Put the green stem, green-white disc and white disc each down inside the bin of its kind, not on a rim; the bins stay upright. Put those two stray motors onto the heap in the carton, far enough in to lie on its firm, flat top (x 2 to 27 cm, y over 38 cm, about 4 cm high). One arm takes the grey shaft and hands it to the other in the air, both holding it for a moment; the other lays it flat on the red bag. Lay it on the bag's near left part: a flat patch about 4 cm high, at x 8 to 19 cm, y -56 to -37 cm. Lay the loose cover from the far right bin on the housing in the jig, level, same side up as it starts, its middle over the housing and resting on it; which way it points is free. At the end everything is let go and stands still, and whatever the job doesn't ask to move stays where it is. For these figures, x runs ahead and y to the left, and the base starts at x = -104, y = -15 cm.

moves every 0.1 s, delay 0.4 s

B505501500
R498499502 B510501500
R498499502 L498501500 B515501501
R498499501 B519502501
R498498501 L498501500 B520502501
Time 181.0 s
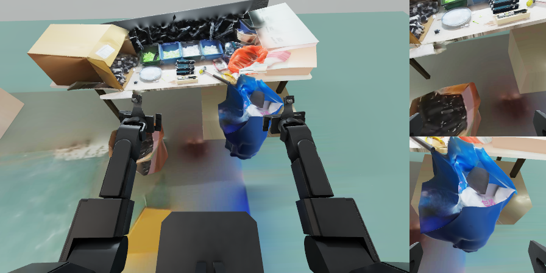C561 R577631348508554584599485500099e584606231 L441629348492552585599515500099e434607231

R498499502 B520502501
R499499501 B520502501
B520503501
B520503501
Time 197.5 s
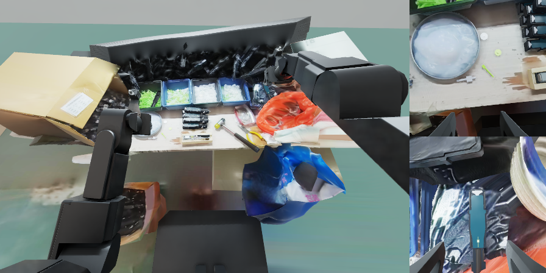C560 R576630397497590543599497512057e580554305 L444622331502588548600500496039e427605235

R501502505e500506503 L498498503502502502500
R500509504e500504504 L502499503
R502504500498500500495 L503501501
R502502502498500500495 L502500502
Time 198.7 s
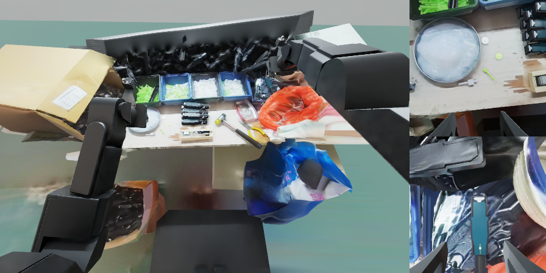C560 R579620403496591540599499511052e583549310 L447611336501587549600501495039e423600243

R502508502
R503504500 L503502499
R502504500 L503501501e484500509
R502504501 L502501499e480497510
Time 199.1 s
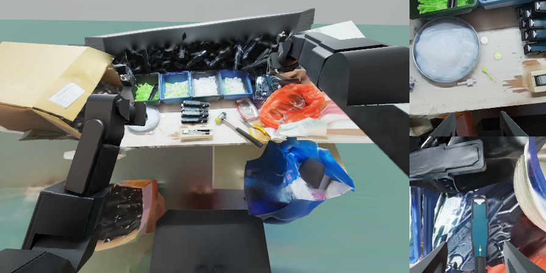C560 R576617401496592540599499512052e581548308 L445609333501587550600501496039e417600242

R502505501e502511500 L498499500
R502497502497500500500e503513499
R491500505500503510500 L504503498e485502510
R503507504e501513501 L503502501e481500512
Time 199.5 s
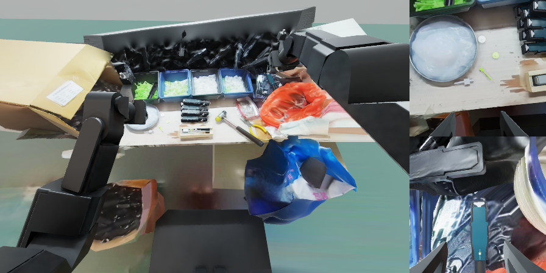C560 R576616402496591540599499512052e580546308 L445607333502587549600500496039e415597244

R503510506503501500500 L498507500e482499507
R503501504e501504503 L501511498e479495509
R503501504 L503510498e479495511
R503501504 L498505498
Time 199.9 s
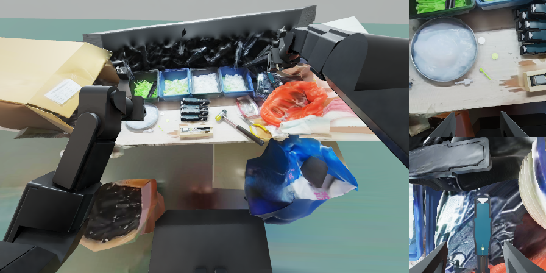C560 R578616404495593537599500513052e583548312 L447606336502587549600500496039e412596250

R503506502 L501502498e486498511
R503510501 L502501500e484497513
R504498502498500499500e501508502 L498504499e484497511
R505504501e501518499 L500509497e487501508
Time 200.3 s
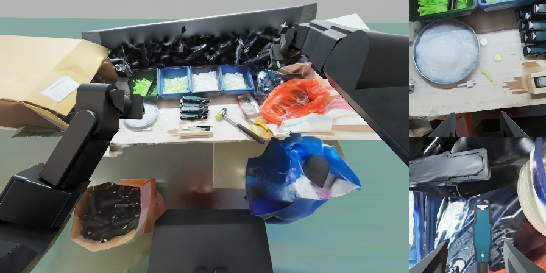C560 R580611396495592538599501511052e583545303 L448603330503587550600501493039e404588248

R502507505502502503500 L502510496e488501509
R505512502e502518499 L500507499e488499510
R506513501e501515499 L500508498e488497508
R505497504500501501500e502505502 L499509497e489498507
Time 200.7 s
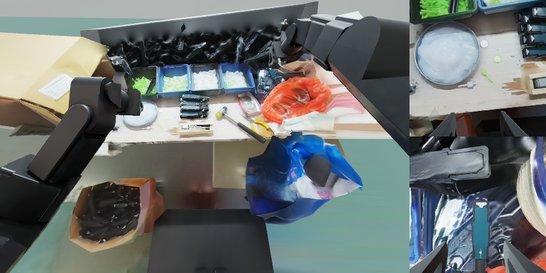C560 R576607402496593536599499513052e581541310 L446597334502587550600500495039e399582254

R509499503e502506501 L499508498e489498507
R507498507503501499500 L499509497
R507504505 L499507497
R506508502 L499506495e489494510
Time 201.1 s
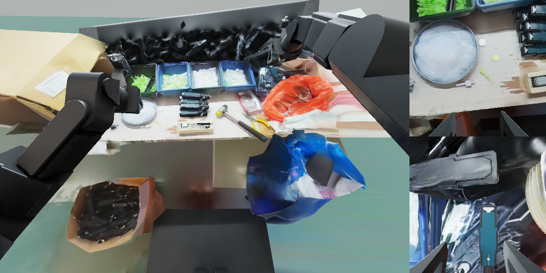C560 R573606399493593535599503512052e579541306 L444595331503587550600500494039e393577254

R505514499 L499504497e487488511
R505515494503500500500e505559483 L496505499e489490508
R506515495512501500500e507591467 L500511496
R509519493517499495500e508591462 L500509494497499500500
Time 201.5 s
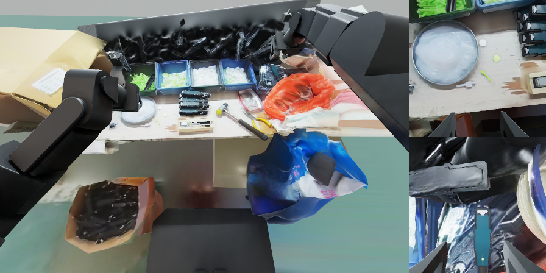C561 R576602402495592538599501511052e580541307 L445593333504587550600500493039e391573259

R503514492517498499500e507572465 L498505496e491486507
R503501497514499499500 L498504497e490482509
R507496501507501499500 L495500497
R506495504504501499500 L497501496
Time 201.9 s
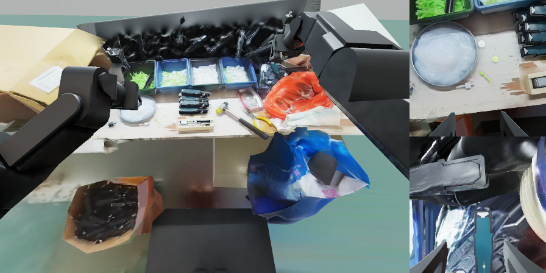C560 R574603403492590542599503512052e580550306 L444590333502586551600500494039e388566261

R506502501 L499503497e493487507
R506507499 L499502499e492483509
R507509499 L497500499
R506507499
